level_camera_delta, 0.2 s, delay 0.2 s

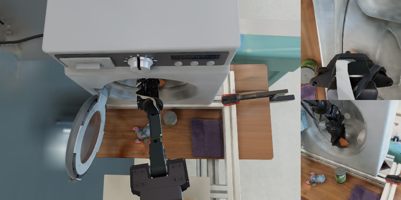R -76 808 229, -5 95 30, 3 -30 95, 31. Camera 927, -10 97 21, 99 10 0

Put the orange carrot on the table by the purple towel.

R499473486509500501481
